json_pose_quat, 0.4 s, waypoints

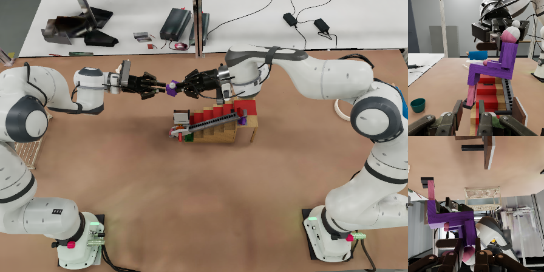R 488 86 344, -1 95 -32, -100 1 4, 20. L 552 164 263, -3 -98 -19, -100 2 2, 26. Camera -157 -10 1206, 44 0 -90, -2 -100 -1
{"right": {"position": [0.488, 0.086, 0.344], "rotation": [0.401, -0.563, 0.586, 0.422], "gripper": 0.020}, "left": {"position": [0.552, 0.164, 0.263], "rotation": [0.461, 0.542, -0.547, 0.441], "gripper": 0.026}}

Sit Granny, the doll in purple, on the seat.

{"right": {"position": [0.503, 0.093, 0.350], "rotation": [0.415, -0.547, 0.586, 0.430], "gripper": 0.000}, "left": {"position": [0.552, 0.164, 0.264], "rotation": [0.462, 0.542, -0.547, 0.440]}}
